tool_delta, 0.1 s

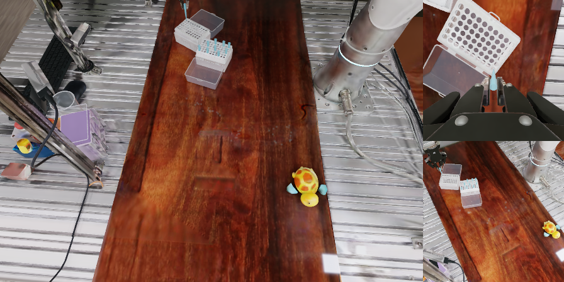R -100 569 853, 0 100 0, -100 0 2, 9. Camera 691, 0 89 45, 100 0 0

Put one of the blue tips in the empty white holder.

R499498510500500500491
